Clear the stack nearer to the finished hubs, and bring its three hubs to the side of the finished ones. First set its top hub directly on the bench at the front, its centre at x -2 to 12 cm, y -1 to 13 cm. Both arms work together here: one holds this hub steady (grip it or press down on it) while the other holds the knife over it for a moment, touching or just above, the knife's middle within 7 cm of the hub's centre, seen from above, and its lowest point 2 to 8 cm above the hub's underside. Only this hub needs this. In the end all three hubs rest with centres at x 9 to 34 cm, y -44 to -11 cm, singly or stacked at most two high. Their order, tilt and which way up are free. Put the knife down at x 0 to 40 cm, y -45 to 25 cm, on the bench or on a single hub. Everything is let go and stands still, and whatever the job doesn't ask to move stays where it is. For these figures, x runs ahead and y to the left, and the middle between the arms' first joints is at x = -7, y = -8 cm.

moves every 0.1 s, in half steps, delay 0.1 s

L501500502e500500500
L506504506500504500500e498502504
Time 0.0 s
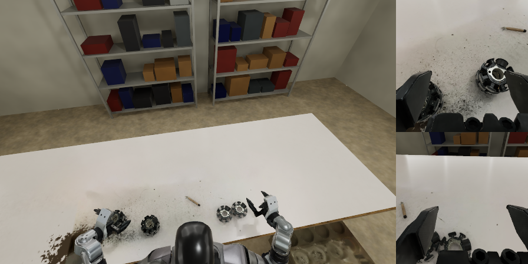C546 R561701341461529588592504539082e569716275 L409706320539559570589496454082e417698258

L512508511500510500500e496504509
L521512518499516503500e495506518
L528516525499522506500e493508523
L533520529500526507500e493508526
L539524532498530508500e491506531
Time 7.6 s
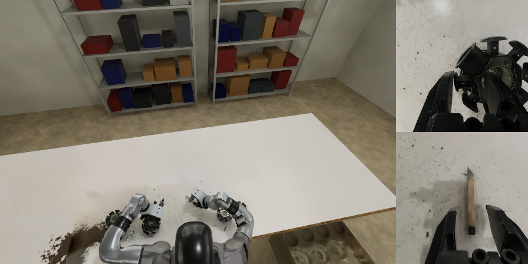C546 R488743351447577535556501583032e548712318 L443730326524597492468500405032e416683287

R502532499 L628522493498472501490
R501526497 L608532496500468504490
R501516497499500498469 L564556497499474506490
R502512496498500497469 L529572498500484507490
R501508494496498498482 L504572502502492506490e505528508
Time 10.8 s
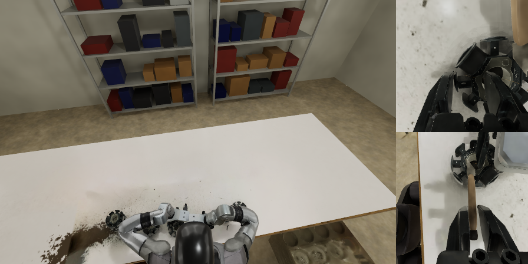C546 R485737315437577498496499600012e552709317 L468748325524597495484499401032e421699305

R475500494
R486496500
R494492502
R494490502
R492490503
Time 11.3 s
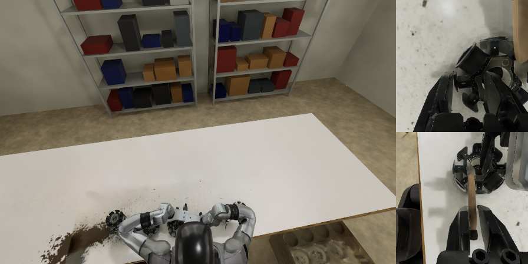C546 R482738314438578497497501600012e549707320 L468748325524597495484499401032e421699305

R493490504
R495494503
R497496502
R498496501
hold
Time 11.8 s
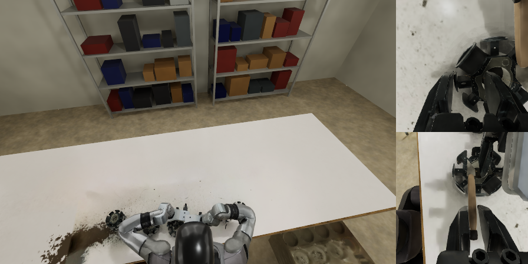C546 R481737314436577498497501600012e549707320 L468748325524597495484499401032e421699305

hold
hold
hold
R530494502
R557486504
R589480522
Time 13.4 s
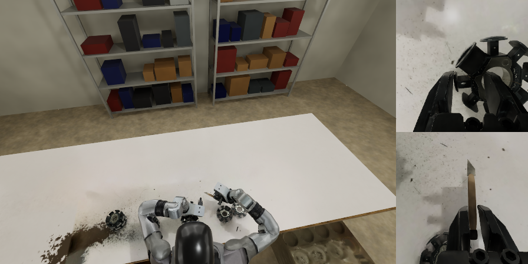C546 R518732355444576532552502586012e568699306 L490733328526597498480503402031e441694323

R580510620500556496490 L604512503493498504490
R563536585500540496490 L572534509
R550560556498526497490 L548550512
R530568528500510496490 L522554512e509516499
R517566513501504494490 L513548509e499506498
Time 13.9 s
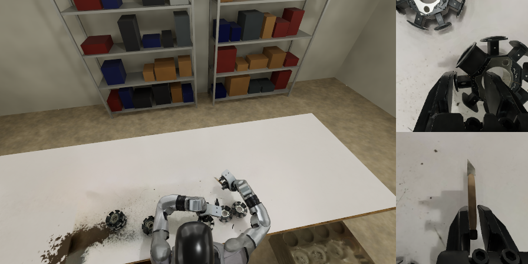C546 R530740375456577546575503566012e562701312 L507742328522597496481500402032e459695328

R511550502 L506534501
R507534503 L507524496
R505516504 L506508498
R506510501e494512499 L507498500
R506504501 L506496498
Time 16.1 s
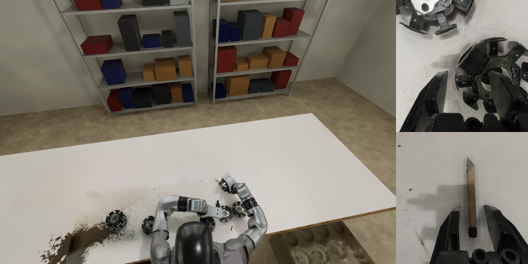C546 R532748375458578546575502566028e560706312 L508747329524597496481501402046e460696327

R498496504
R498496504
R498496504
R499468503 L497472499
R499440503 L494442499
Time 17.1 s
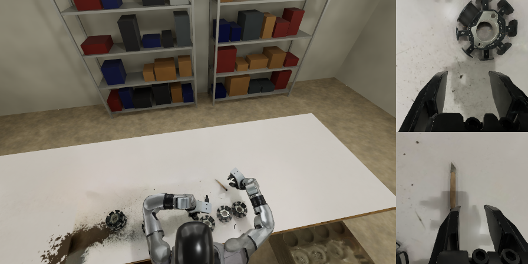C546 R547734375458578547575501566028e565697310 L488734330524597497483501401046e441685320

R597480496 L359496483498518501500
R573486496 L359494487498520501500
R562490497 L358494488499520503500
R537494498 L360494491499520503500
R516500499 L360494496499516503500
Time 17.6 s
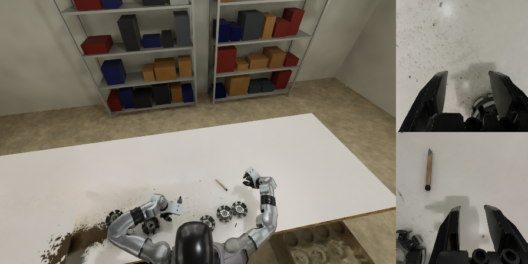C546 R562730375457577548575501566028e566693310 L459732328525597495477501403046e419680298

L379494496499516503500
L392496497498512501500
L418496497498508501500
L432498498
L460500497
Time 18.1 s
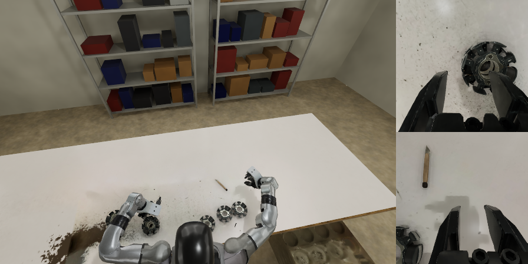C546 R563730374458577547575501566028e565693311 L435729328524597493468501405046e416680286

L479504497
L492506495
L495506496
L495504496
L495504496
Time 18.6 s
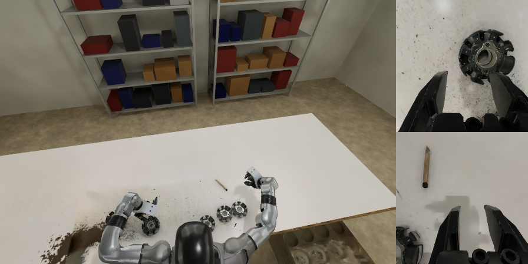C546 R563730374458577547575501566028e565693311 L433729328524597493468501405046e416680285

L498504497
L499502498
hold
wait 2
L510516496500504500500
L519532493500508500500
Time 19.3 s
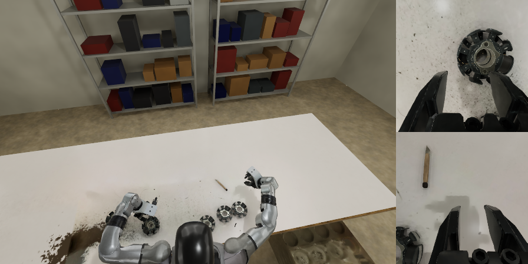C546 R563730374458577547575501566028e565693311 L433730327524597492468500405046e416680285

L522546493500508500500
L520550494500506500500
L512546497
L506540498
L503530501
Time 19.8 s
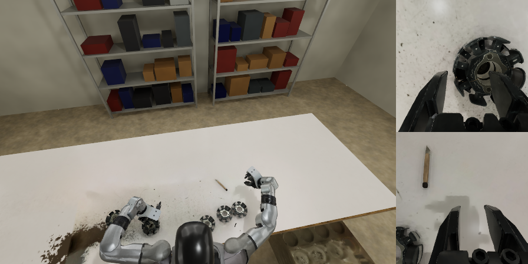C546 R563730374458577547575501566028e565693311 L436740326524597491465499406046e416681287

L503522501
L501512502
L501506502
L501502502500502500470
L503502501500502500470
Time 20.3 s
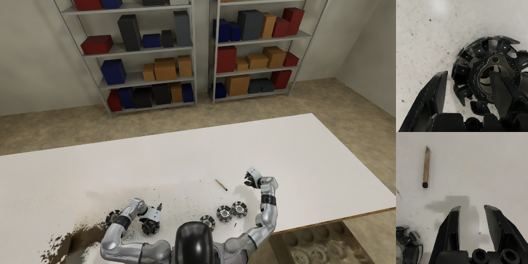C546 R563730374458577547575501566028e565693311 L436743326523597491465499406040e416682288

L503502501500502500482
L502502499500500500486
L502502499500500500486
L502502499500500500486
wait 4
L500478500
L500456500
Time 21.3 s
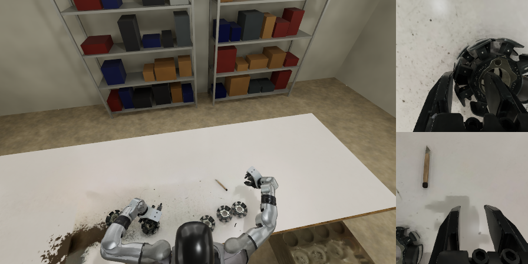C546 R563730374458577547575501566028e565693311 L436742326523597491465500406031e416682288

L532444513500498500490
L568444528501494497490
L608464543501490497490
L626480550501486497490
L638490555499482498490
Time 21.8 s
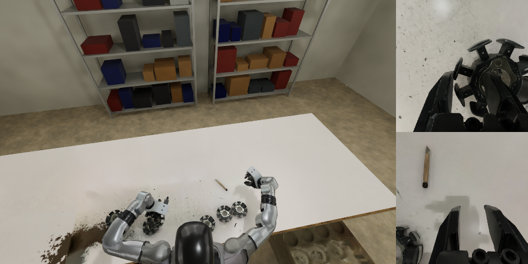C546 R563730374458577547575501566028e565693311 L451734332523597491466499406031e420682297

L639492559500480500490
L637490560500478500490
L633490565502476499490
L632486566503476498490
L635484568503476498490
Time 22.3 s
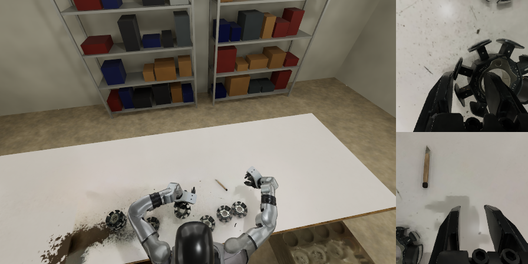C546 R563730374458577547575501566028e565693311 L480736343522597492474498403031e436683319

L625484568505476497490
L618488567505476497490
L585512555505482497490
L557536545506488498490
L520548532507492500490
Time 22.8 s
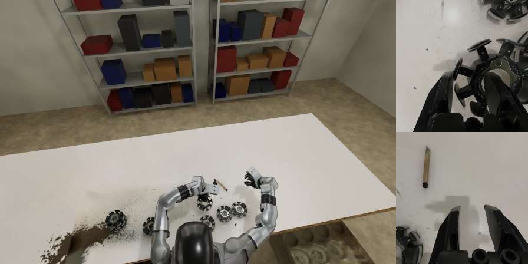C546 R563730374458577547575501566028e565693311 L506739353524597494486498401031e462687328

L508548521506498501490
L498530515
L502518511
L502502511506500498490
L503500508
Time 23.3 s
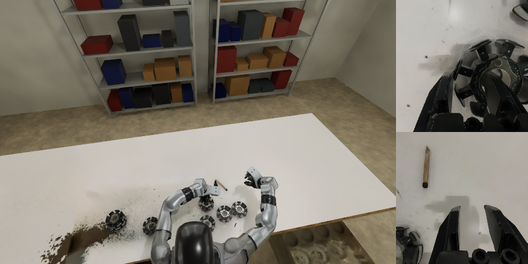C546 R563730374458577547575501566028e565693311 L508748355524597495488497401031e467693327

L502498506
L500496507
L502496506
L502496506
L502496506
L502496506
L502496506
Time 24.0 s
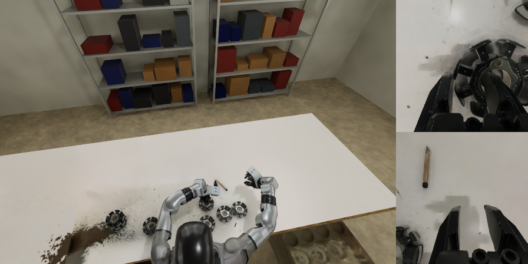C546 R563730374458577547575501566028e565693311 L508749355524597496489498401031e467694327

L500496504
hold
hold
hold
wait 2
L499500498498500501517
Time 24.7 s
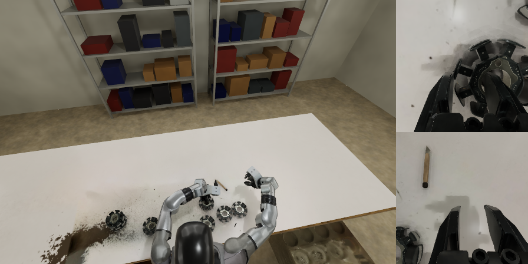C546 R563730374458577547575501566028e565693311 L508748356524597497488500401031e467693327

L499500498498500501517
L501500497498500501513
hold
hold
hold
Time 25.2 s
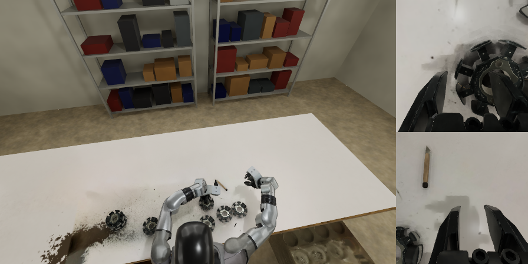C546 R563730374458577547575501566028e565693311 L508748356524597498488501401046e467693327

hold
L499472498
L497444499
L467438485499502498500
L437448471498506497500
L402470453496510498500
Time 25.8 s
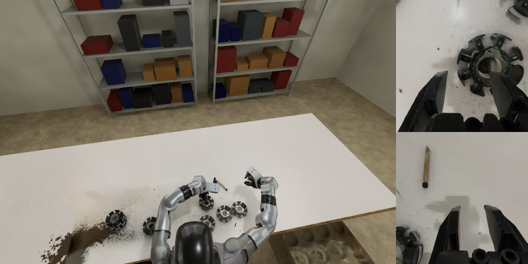C546 R563730374458577547575501566028e565693311 L501739356523597498490500401046e459688326

L394486441499516498500
L384496436499516498500
L383500434499518498500
L386500435498520497500
L383502439499520498500
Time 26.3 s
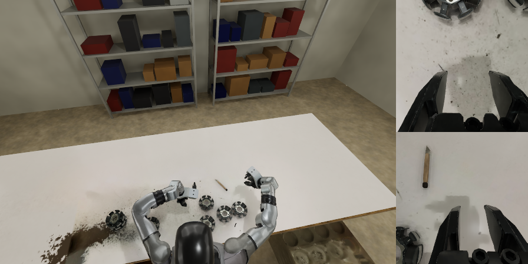C546 R563730374458577547575501566028e565693311 L473736345523597496483500401046e433683316

L381500443499518498500
L381502443500520500500
L385500445499520498500
L390502449500520500500
L405500458500516500500
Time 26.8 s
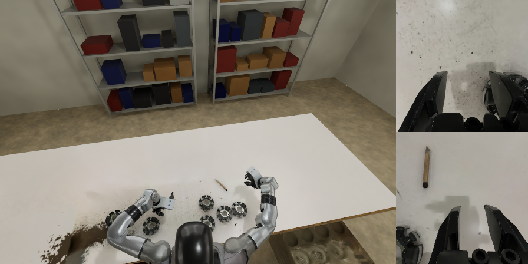C546 R563730374458577547575501566028e565693311 L448736334524597494475500403046e418682297

L417502465500512500500
L437502471499510498500
L447502476499508498500
L470502486
L486502492
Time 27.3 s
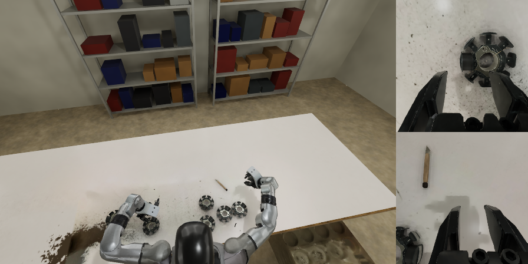C546 R563730374458577547575501566028e565693311 L432735328524597493468501405046e416681287

L497504495
L500504496
L500504496
L500504496
hold
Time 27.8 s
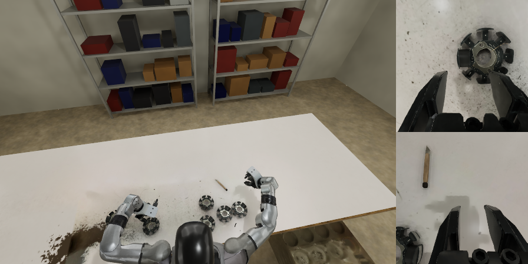C546 R563730374458577547575501566028e565693311 L432735328524597492467500406046e416681287

hold
hold
hold
L510516496500502500500
L520532494500506500500
L522546493
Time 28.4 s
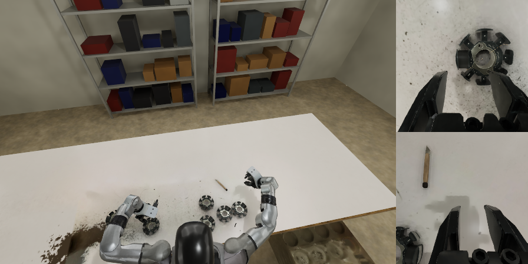C546 R563730374458577547575501566028e565693311 L433738327524597492466500406046e416682287

L518550495
L509546499
L504542500
L500532500
L497526499
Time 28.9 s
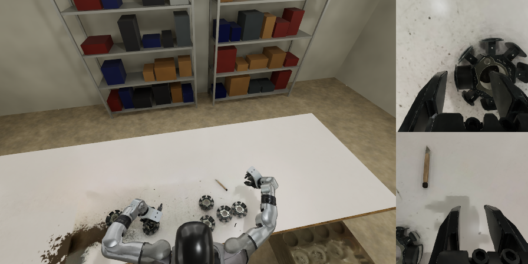C546 R563730374458577547575501566028e565693311 L436747326524597491465500406046e416683289

L497514499
L499508498
L500504500498502501470
L500502500498502501470
L499502498498500501482
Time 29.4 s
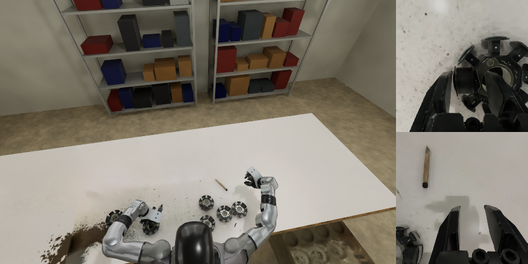C546 R563730374458577547575501566028e565693311 L436748326524597491464500407033e416684290

L499502498500500500485
L499502498500500500485
L499502498500500500485
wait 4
L499480498
L499456498
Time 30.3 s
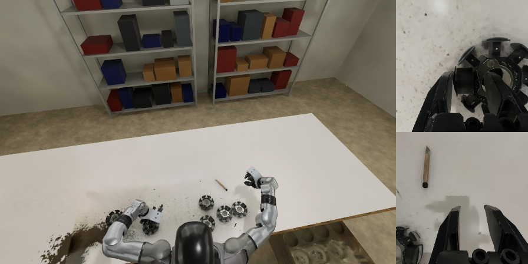C546 R563730374458577547575501566028e565693311 L435748326523597491464500407033e416683289

L514422500
L534400505
L580410504501496497490
L617428502498492497490
L645460498498488497490
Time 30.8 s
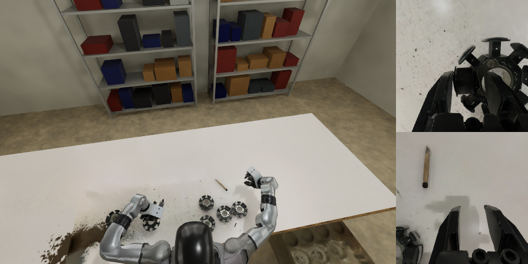C546 R563730374458577547575501566028e565693311 L446732328523597492466501406033e418680292

L652480497497486499490
L650492498498484501490
L648494499498484501490
L642492500500480500490
L643490502500480500490
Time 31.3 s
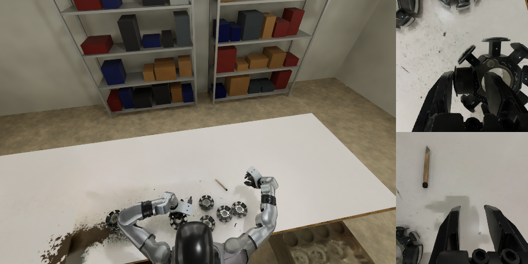C546 R563730374458577547575501566028e565693311 L480730327523597492470499405033e432680313

L633488508502480499490
L626488508502482499490
L597508512502484499490
L576530511502488499490
L538544512503492498490e532516506
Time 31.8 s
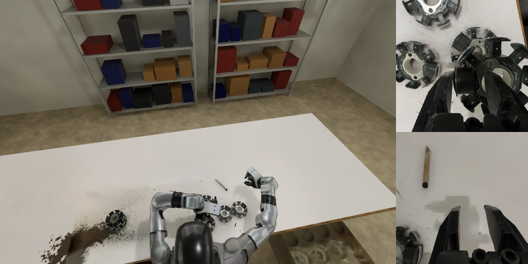C546 R563730374458577547575501566028e565693311 L504732327522597494478499402033e456683327

L519548507e511512502
L505538504
L509528499
L509510499
L510500501
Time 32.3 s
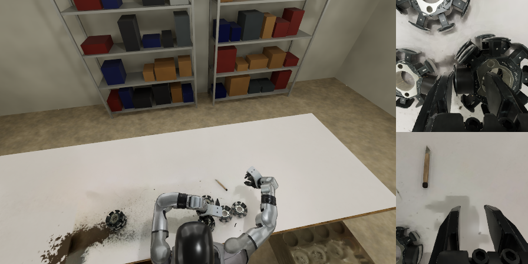C546 R563730374458577547575501566028e565693311 L507741328522597495482499402033e459688328

L507496503
L507496503
L507496503
L506496501
L506494501
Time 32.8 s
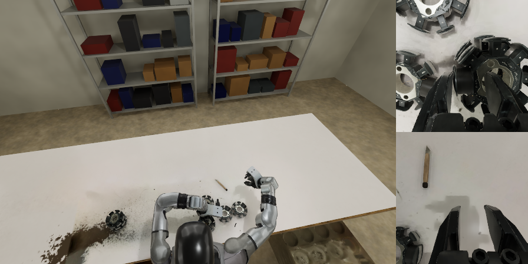C546 R563730374458577547575501566028e565693311 L507742328523597495481499402033e459688328

L506496501
L506496501
L503496501
L503496501
L501496502
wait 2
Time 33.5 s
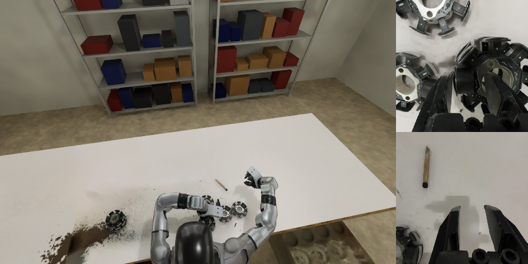C546 R563730374458577547575501566028e565693311 L508741328523597496481500402033e460688328

hold
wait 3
L500500500500500500515
L500500500500500500515
L500500500500500500511
L497504499
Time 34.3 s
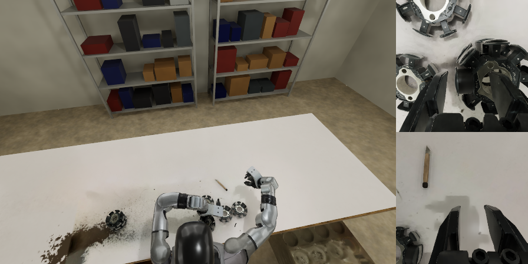C546 R563730374458577547575501566028e565693311 L508741328524597496481501402046e459686327

L497504499
hold
L497474499
L494446499
L462434496
L431442492
L413460489e413454470
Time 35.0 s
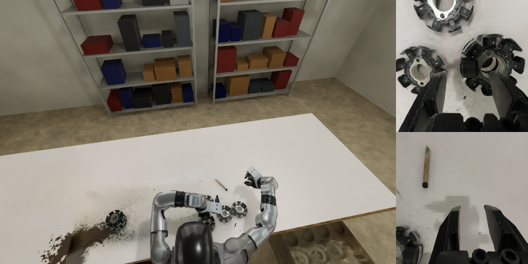C546 R563730374458577547575501566028e565693311 L502731330524597498483502401046e454681326

L418474486e417462462
L435488487496504500500
L448496485494504502500
L475498494
L491500496
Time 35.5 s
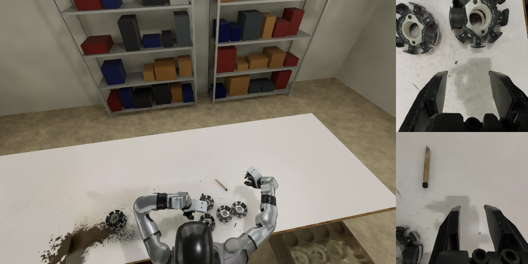C546 R563730374458577547575501566028e565693311 L488727328524597496483500402046e440675320

hold
hold
hold
hold
hold
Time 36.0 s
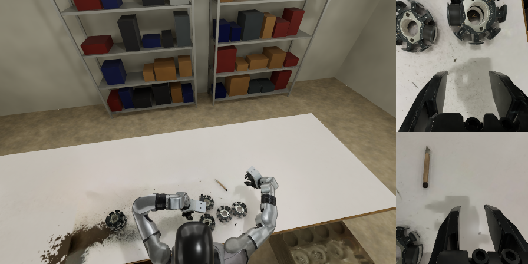C546 R563730374458577547575501566028e565693311 L488727328524597496482500402046e439675319

hold
hold
hold
hold
hold
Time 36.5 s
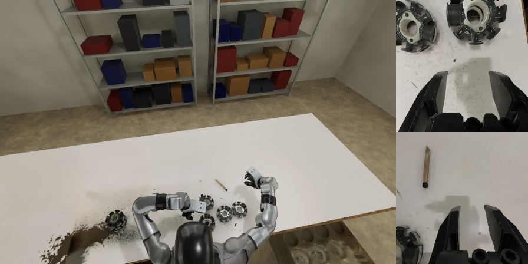C546 R563730374458577547575501566028e565693311 L488727328524597495481500402046e439675320

hold
hold
hold
hold
hold
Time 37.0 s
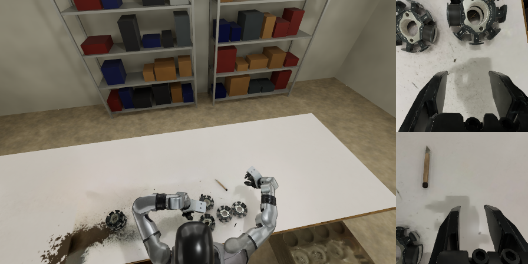C546 R563730374458577547575501566028e565693311 L488727328524597495482500402046e439675320

done
